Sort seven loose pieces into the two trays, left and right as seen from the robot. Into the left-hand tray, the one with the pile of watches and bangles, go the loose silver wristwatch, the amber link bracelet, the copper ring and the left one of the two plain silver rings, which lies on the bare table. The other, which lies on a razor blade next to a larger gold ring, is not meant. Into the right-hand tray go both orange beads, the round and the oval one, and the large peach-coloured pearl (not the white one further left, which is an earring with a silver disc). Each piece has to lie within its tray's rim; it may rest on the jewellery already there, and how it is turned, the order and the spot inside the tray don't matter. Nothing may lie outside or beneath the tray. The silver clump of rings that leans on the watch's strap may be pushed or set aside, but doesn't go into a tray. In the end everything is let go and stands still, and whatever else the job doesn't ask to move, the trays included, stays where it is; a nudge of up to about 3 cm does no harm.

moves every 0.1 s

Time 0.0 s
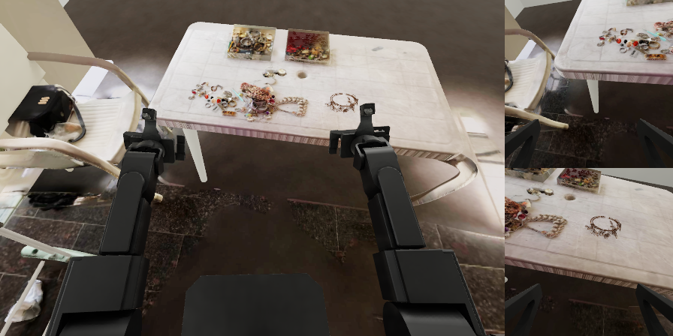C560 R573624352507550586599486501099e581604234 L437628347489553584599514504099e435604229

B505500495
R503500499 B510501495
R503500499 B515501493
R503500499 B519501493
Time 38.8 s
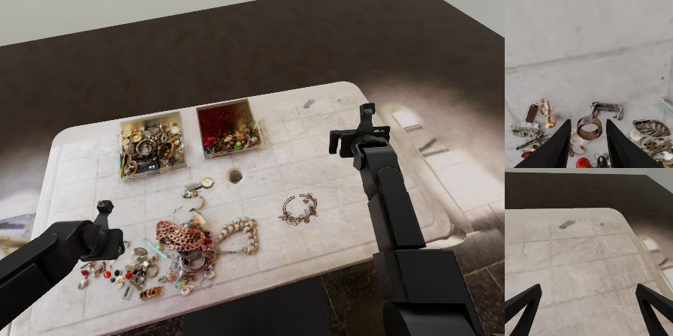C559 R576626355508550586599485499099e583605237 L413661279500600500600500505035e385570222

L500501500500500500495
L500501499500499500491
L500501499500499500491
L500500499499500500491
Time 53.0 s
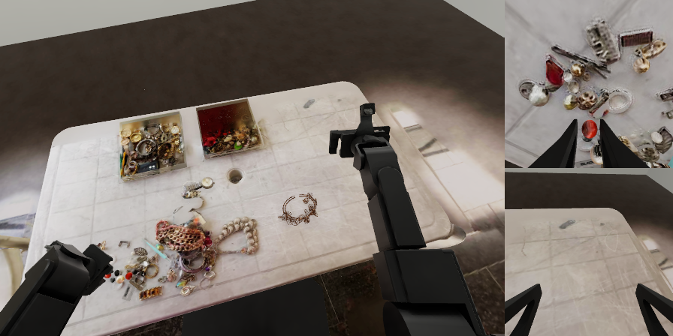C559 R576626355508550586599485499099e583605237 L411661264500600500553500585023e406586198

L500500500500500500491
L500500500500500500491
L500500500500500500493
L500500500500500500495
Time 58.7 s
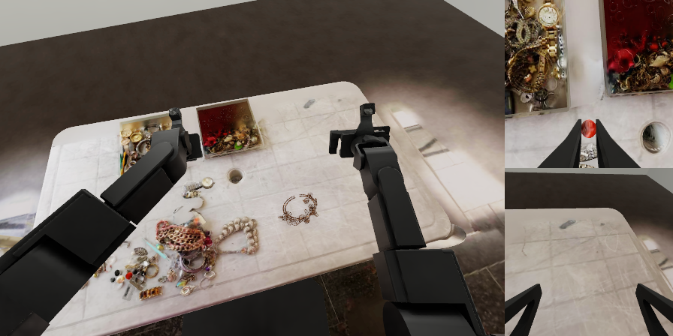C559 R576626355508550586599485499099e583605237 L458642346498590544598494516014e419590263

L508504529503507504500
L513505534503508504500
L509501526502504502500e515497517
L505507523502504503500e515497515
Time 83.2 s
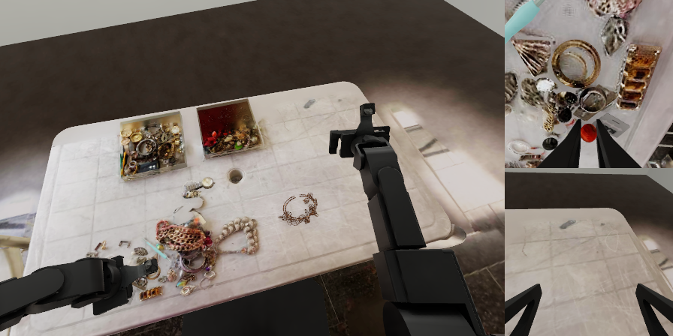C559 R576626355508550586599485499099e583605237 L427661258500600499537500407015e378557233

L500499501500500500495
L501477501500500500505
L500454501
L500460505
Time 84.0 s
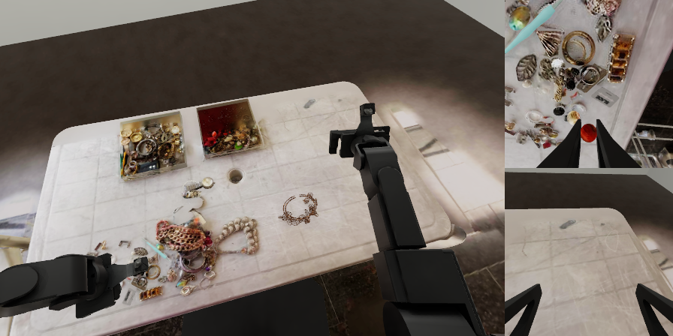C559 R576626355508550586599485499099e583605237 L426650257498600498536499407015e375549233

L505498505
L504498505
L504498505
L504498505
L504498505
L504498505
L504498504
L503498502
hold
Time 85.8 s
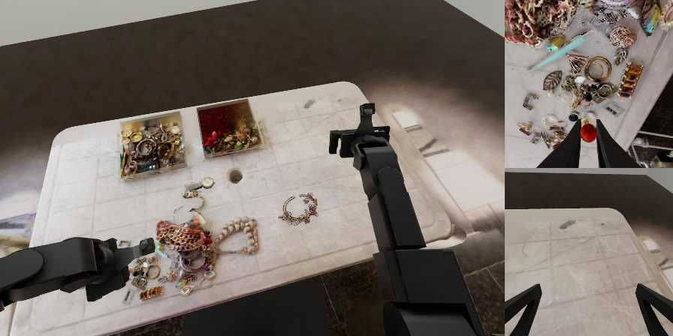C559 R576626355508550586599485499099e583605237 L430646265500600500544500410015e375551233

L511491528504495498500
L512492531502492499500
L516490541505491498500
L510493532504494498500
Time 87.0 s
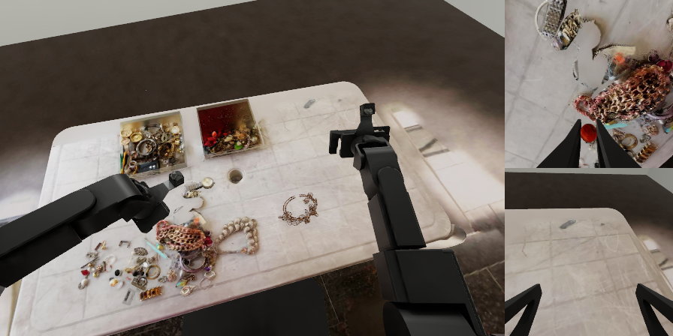C559 R576626355508550586599485499099e583605237 L448641299507599512568504427015e387569245

L504503530502493500500
L504504533502491500500
L508503541503490499500
L508503529502493499500
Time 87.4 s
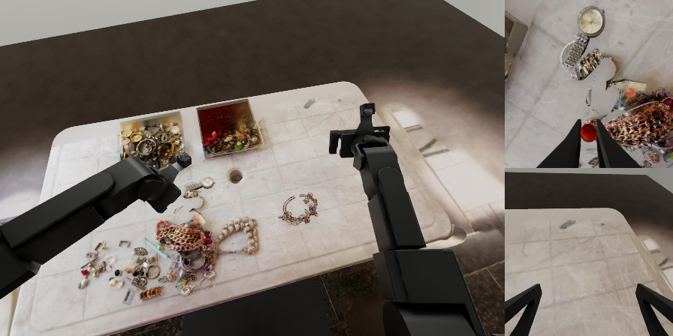C559 R576626355508550586599485499099e583605237 L452641311508598516575504434015e393574251

L504504528502493500500
L504504532502491501500
L508502540502489500500
L508502530502493500500
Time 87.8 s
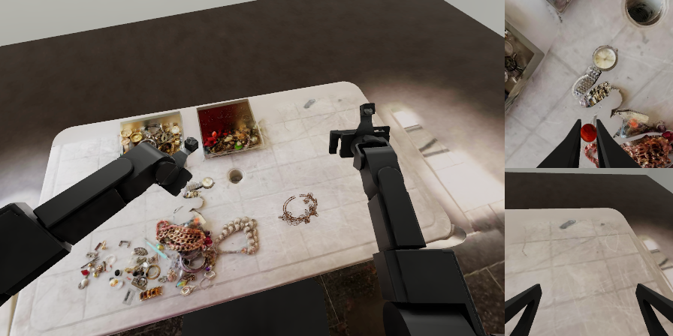C559 R576626355508550586599485499099e583605237 L457642322508598519582504443015e400578257

L504503529502493500500
L503505533502491501500
L505503541503490500500
L508501530502493499500
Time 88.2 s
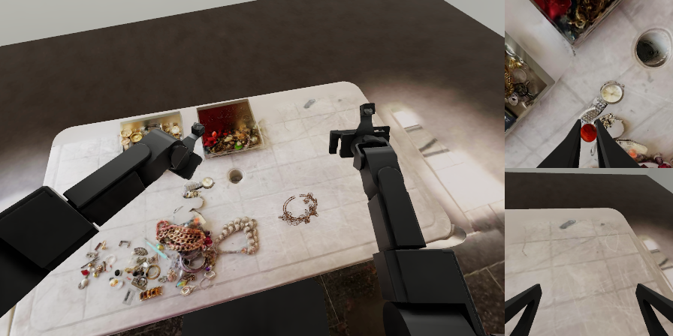C559 R576626355508550586599485499099e583605237 L462642333509597523587504451015e407581264

L505503528501493500500
L504505532502491501500
L506503540503489501500
L508502529501493500500
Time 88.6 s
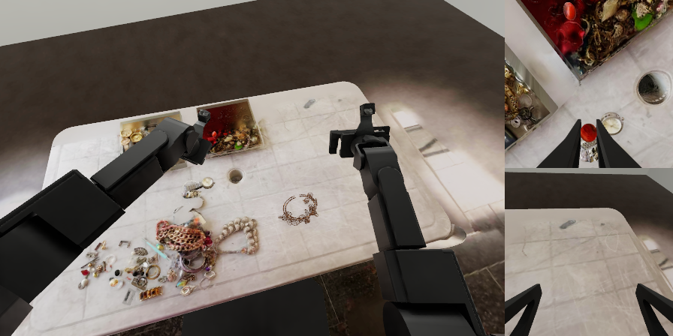C559 R576626355508550586599485499099e583605237 L467643344508596526592504460015e416583271

L504506528501493500500
L502510532502491500500
L503511535502489501500
L506508526501492501500
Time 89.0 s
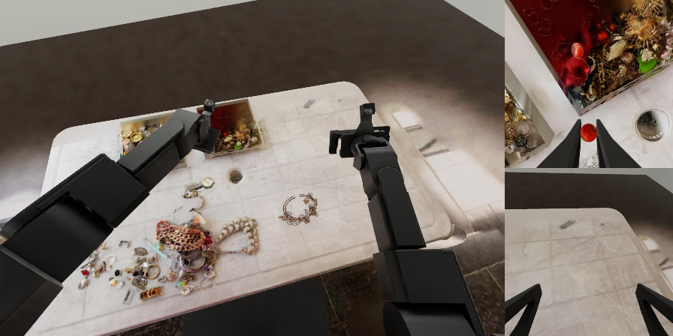C559 R576626355508550586599485499099e583605237 L471645356507595530595503470015e425583277

L502512519500494500500
L495515517500494501500
L493516515500493502500
L497512514500495501500
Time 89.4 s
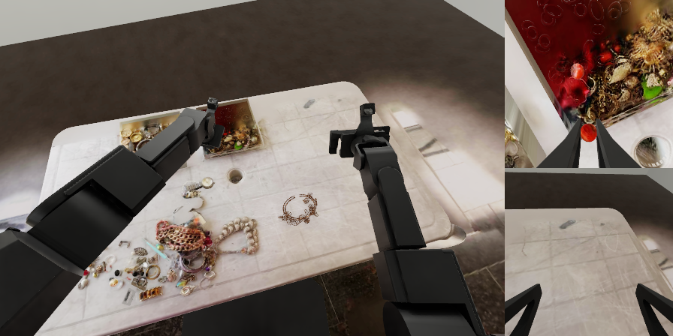C559 R576626355508550586599485499099e583605237 L473650361505595532597502477015e431583282

L499510510500496500500
L495507510500496501500
L494507508500496501500
L495506508500497501500
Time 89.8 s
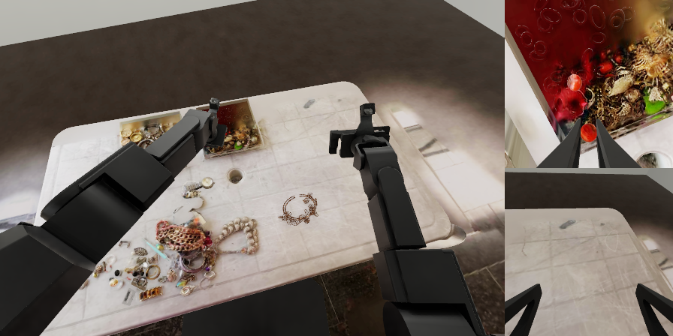C559 R576626355508550586599485499099e583605237 L474652364505594533598502480015e435583284

L496506508500497501500
L496506508500497501500
L496504506
L495502504
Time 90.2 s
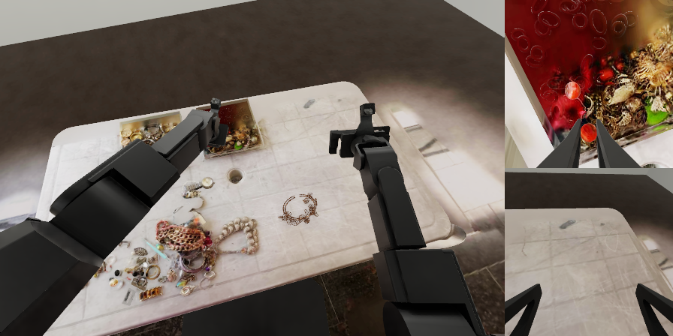C559 R576626355508550586599485499099e583605237 L475654366504594533598502482015e438583285

L494501503
L494500503
L494500503
L494500503
L494500503
L494500503
L494500503
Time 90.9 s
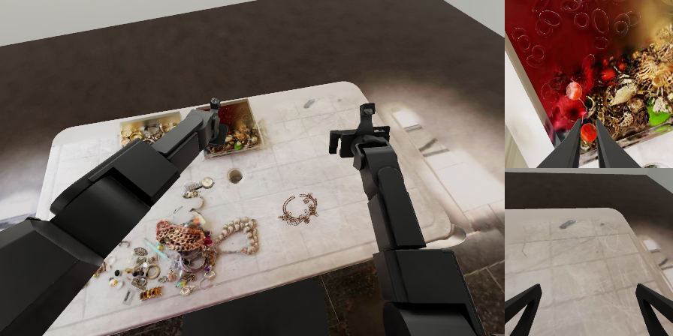C559 R576626355508550586599485499099e583605237 L474654366504594533598502482015e438582285

L495500503
L497500501
L498500500
hold
hold
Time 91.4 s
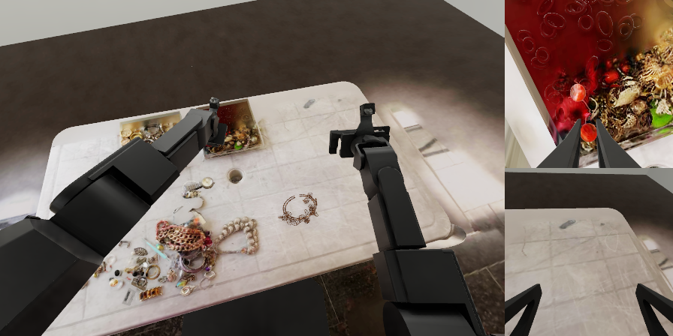C559 R576626355508550586599485499099e583605237 L473654366503594533598503482015e438582286

L499500500500500500514
L499500500500500500514
L498500500500499500510
hold
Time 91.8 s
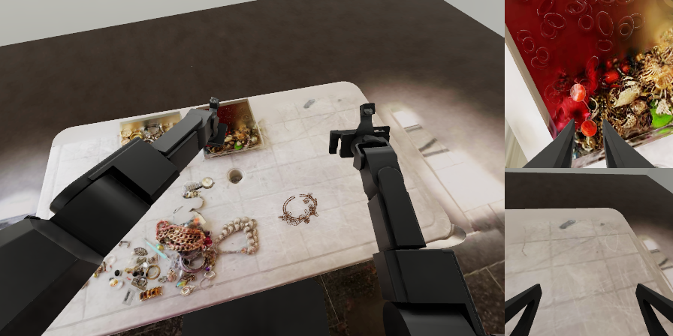C559 R576626355508550586599485499099e583605237 L473654366503594533598502483028e438582286

hold
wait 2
L496479492498494499500
L494457484496488499500
L496456480500491497500
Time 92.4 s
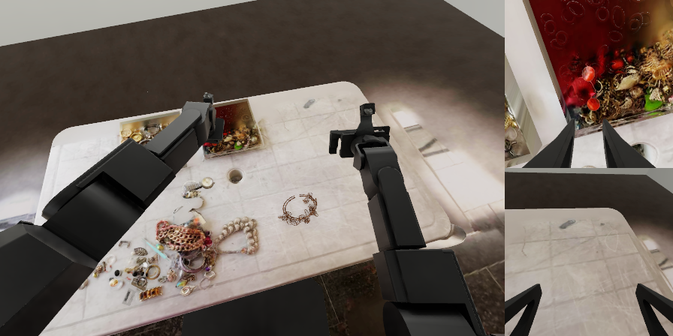C559 R576626355508550586599485499099e583605237 L472647362500596527600502494028e435583284

L491472476502494497500
L486486467499493498500
L490493477499496499500
L492492481501497499500
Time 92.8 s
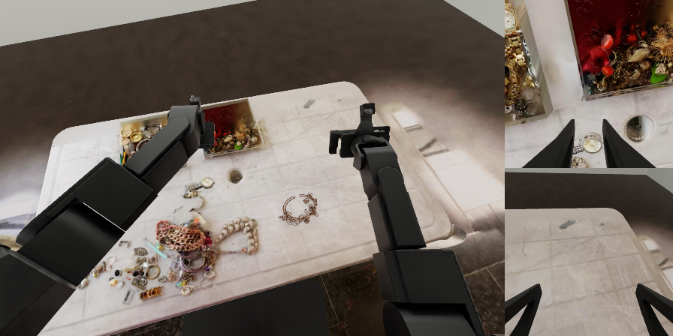C559 R576626355508550586599485499099e583605237 L467641352500597525600499505028e427587275

L488493474500494499500
L483495466499494499500
L485500474499496500500
L487495478500496500500
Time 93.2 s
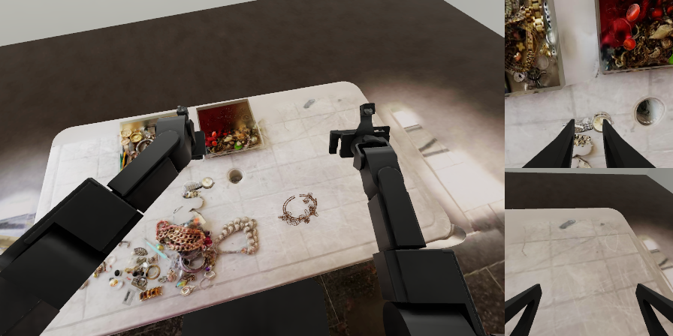C559 R576626355508550586599485499099e583605237 L461640341499597522599498515028e421589266

L487493473499494499500
L483494467499493499500e476498479
L485499474499496500500e478495486
L488496476499498500500
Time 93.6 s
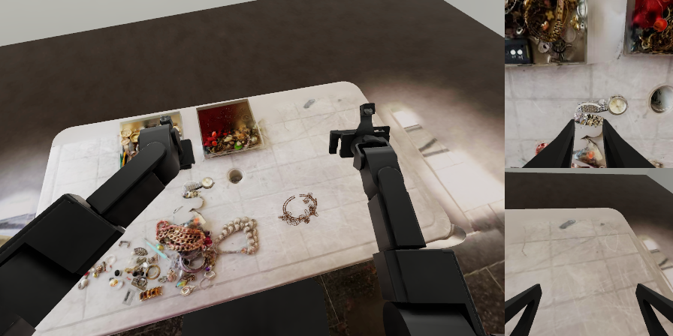C559 R576626355508550586599485499099e583605237 L455638332497598520597498524028e415589261

L490496470498495499500
L488498462498495499500
L487498475499497500500e480492487
L485495477500496500500e478488491
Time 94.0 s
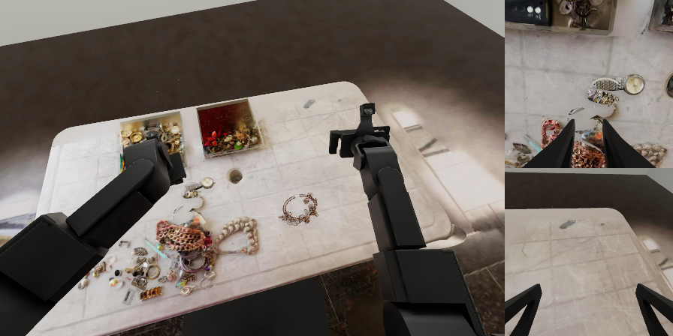C559 R576626355508550586599485499099e583605237 L450638319498599516594496534028e409588253

L485493475500495501500
L486494467499495499500
L492500471497497499500
L489497474498496499500e482489488
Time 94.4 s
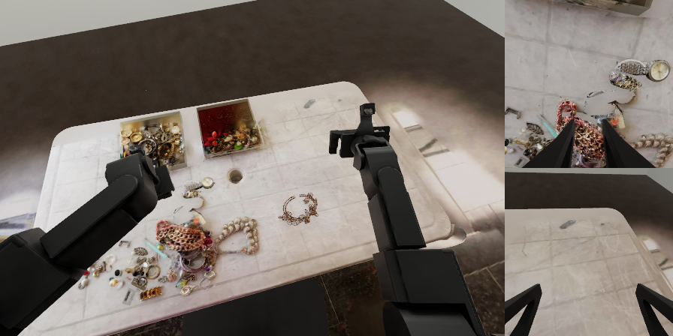C559 R576626355508550586599485499099e583605237 L445638309498599512590496543028e403585246

L486494474499494499500e480486487
L480494467499496501500
L490498473498497500500
L492498472498496498500
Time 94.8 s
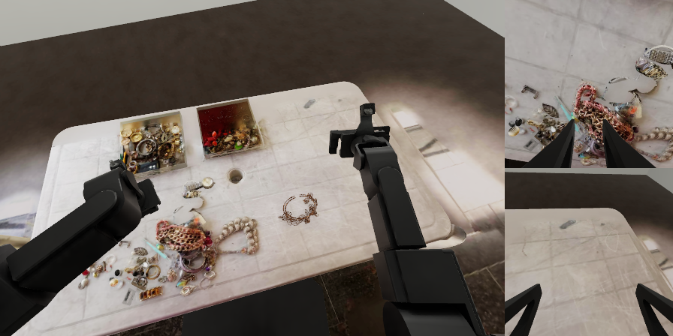C559 R576626355508550586599485499099e583605237 L439637298497599510587497550028e397582240

L488494473499495499500
L481496463497493499500e484489470
L488497475498496499500
L487494478500496500500
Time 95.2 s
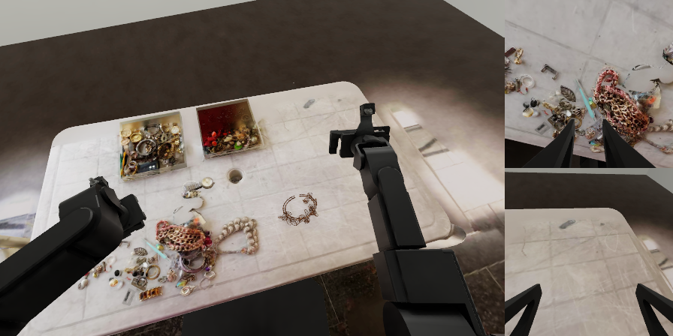C559 R576626355508550586599485499099e583605237 L434636288498600506582498558028e393579230

L486495473499494499500
L483496462497493499500
L488496475499495500500
L489495477499496499500
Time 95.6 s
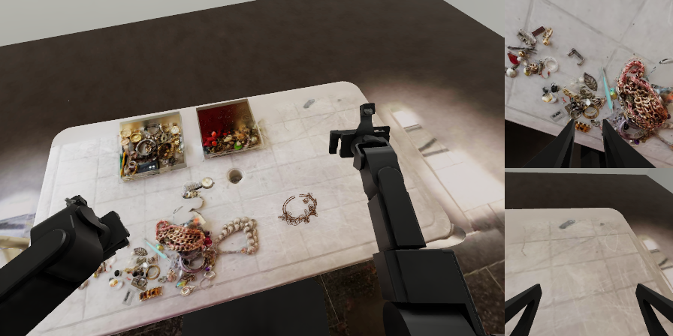C559 R576626355508550586599485499099e583605237 L428635277499600504576499565028e391577219

L487495473499494498500
L482496464497493499500
L489496475498496500500
L491507484500497500500
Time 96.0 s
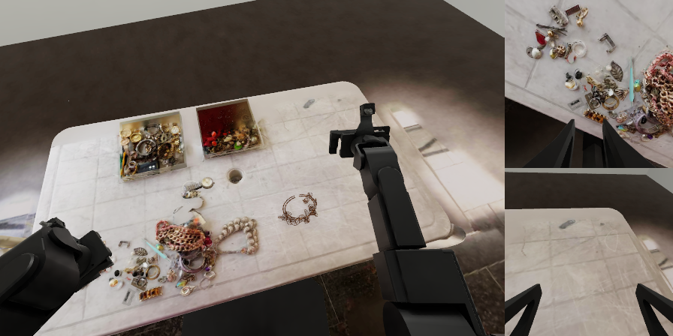C559 R576626355508550586599485499099e583605237 L423635267499600501571500571028e391574207

L491519486500496499500
L492526477497494499500
L497528484496496499500
L498523495
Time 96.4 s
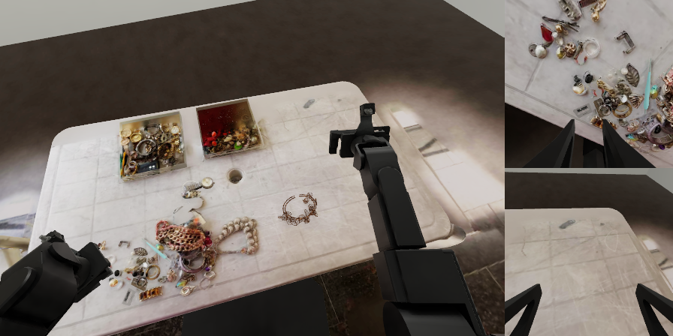C559 R576626355508550586599485499099e583605237 L421643262500600500568500574028e395576199

L499521499e515513494
L501518501e514513495
L501515500
L499512500
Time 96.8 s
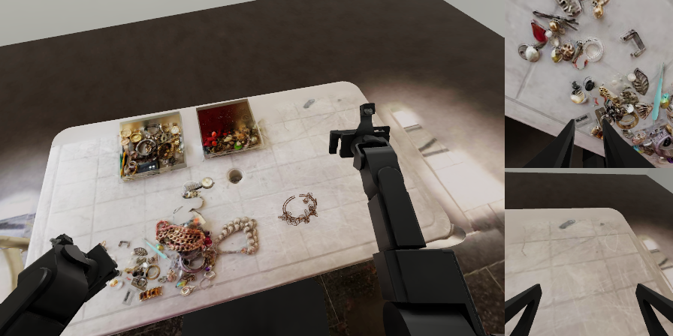C559 R576626355508550586599485499099e583605237 L421649262500600499567500574028e399580198

L499510501
L501509501
L502509501
L501509501
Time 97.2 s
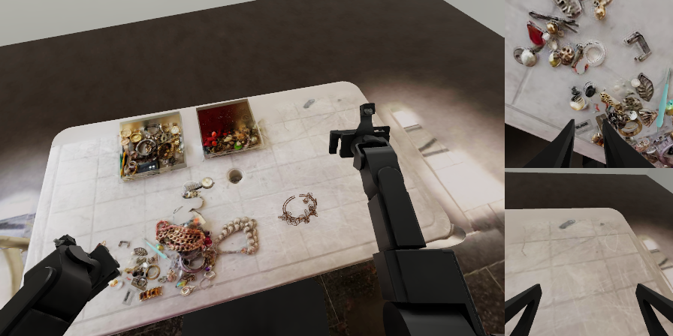C559 R576626355508550586599485499099e583605237 L420651262500600499567500574028e400581198

L501508501
L501505500
L501502500
L501501500
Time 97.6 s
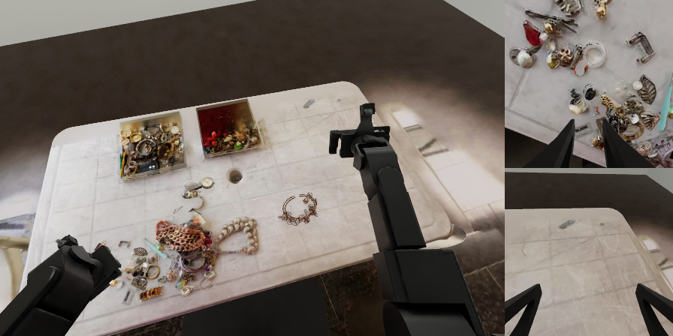C559 R576626355508550586599485499099e583605237 L420653262500600499567501574028e401582198

L501502500
L501502500
L502502500
L501502500
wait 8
L496494497500506500500
L492489495500512500500
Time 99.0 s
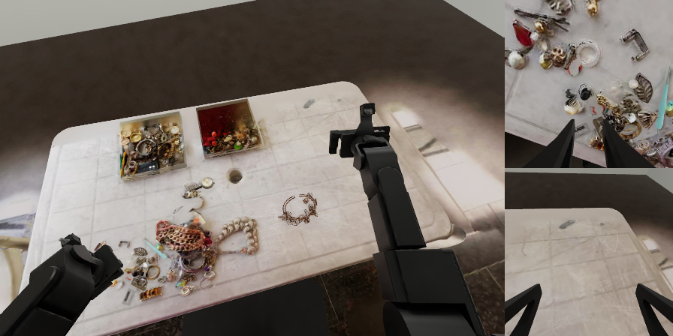C559 R576626355508550586599485499099e583605237 L421653263502600500570499571028e400581198

L489492493500511502500
L491497494500507502500
L498503496500505500500
L497505494499505500500
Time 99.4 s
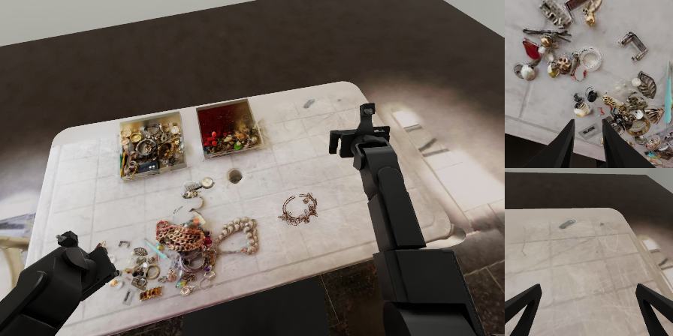C559 R576626355508550586599485499099e583605237 L419652262501600501577499563028e397577197

L495505492499503501500
L496504492
L497501494
L497500496
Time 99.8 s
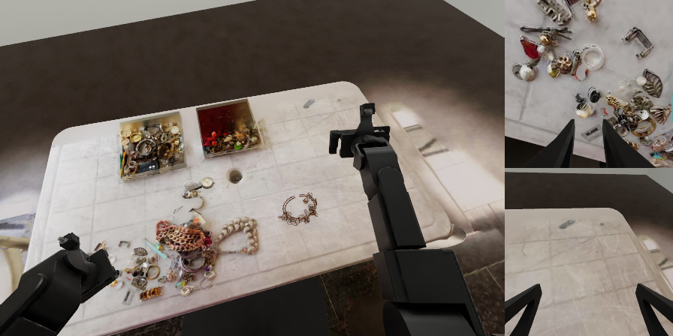C559 R576626355508550586599485499099e583605237 L418653261501600501578499562028e397577197

L498500496
L498500496
L498500496
L498500496
L498500496
L498500497
L498500498
L498499500
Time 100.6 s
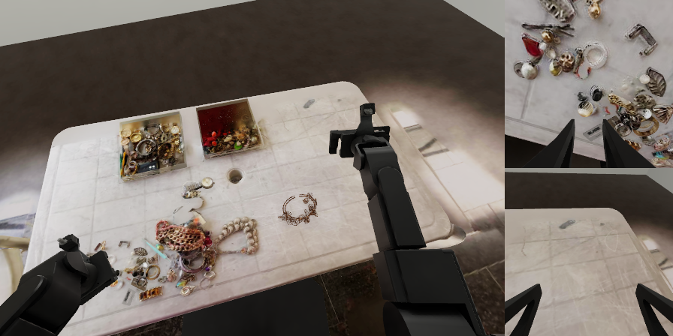C559 R576626355508550586599485499099e583605237 L418653260501600500578499562028e397577196

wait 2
L498504499
L497509499
L497512497
L499512497
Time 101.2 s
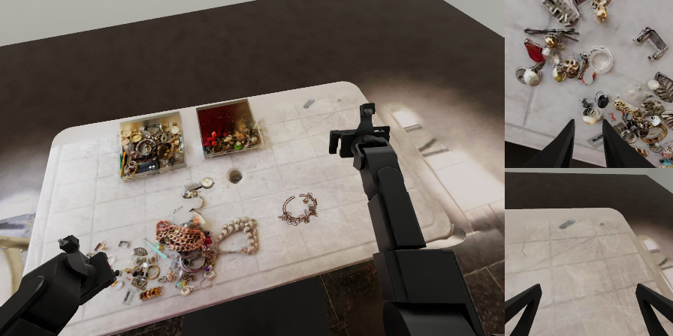C559 R576626355508550586599485499099e583605237 L416656260499600500579501561028e397577196

L501508498
L503507499
L503508500
L503507500
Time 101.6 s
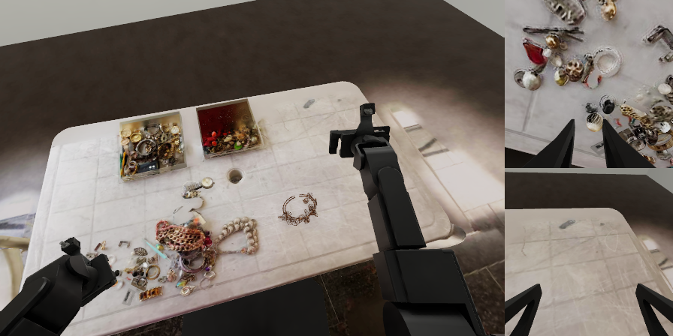C559 R576626355508550586599485499099e583605237 L416658259499600500579501561028e397577196

L504508500
L503510500
L504508501
L504504502
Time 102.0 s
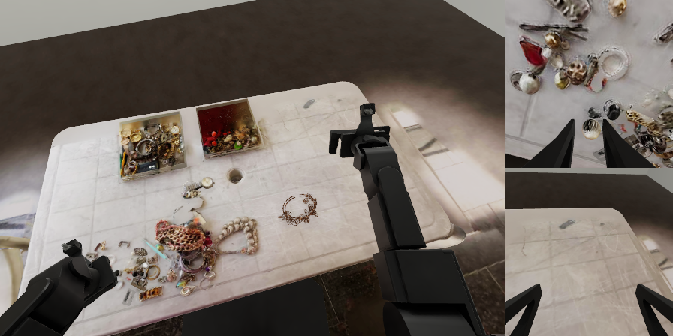C559 R576626355508550586599485499099e583605237 L415660259499600499579501562028e398578196

L505502502
L505502502
L505502502
L505502502
L505502502
L505502502
L504501502
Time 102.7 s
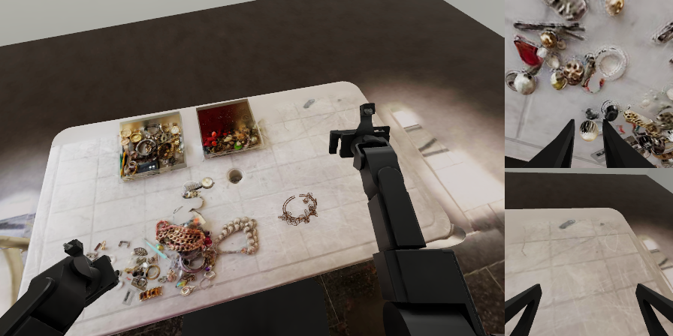C559 R576626355508550586599485499099e583605237 L416661259499600500578501562028e399579196

L502500501
hold
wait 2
L501500500500500499495
L501500500500500499495
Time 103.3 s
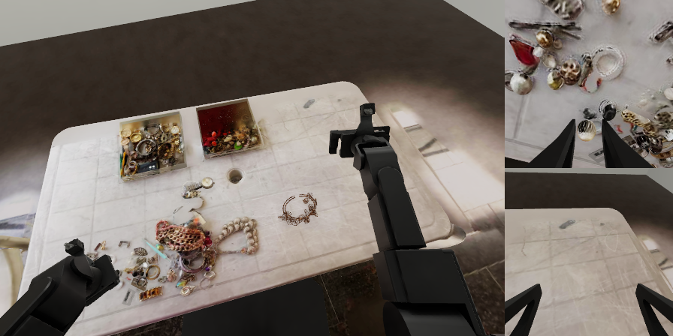C559 R576626355508550586599485499099e583605237 L416661259500600500579500562025e399579196

L500500500500500500491
L500500500499500500491
L500500500500500500491
L499500501500500501492
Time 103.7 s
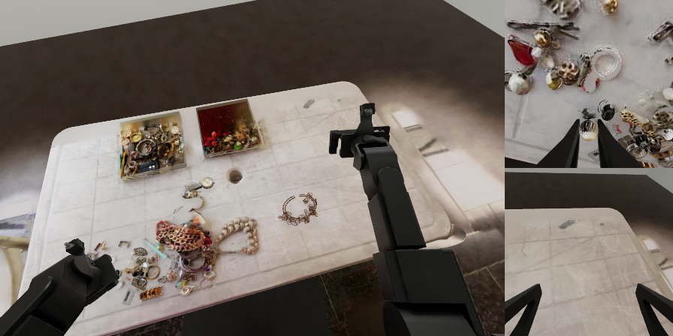C559 R576626355508550586599485499099e583605237 L416661260500600500578500562017e399579196

L499500499500500501495
L500500499500501500495
L501478499500501500505
L499455499
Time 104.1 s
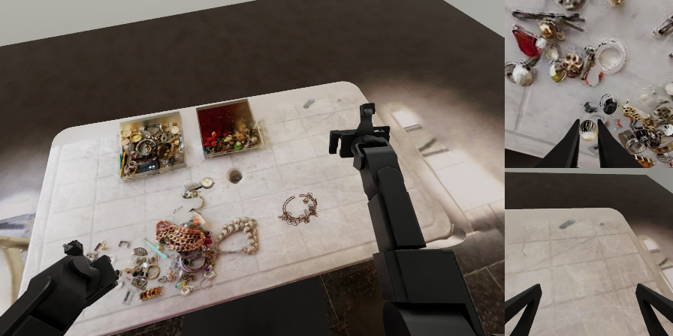C559 R576626355508550586599485499099e583605237 L418657258502600497577501564017e398578196

L500461505503503500500
L496479508504503501500
L499494503
L501497500
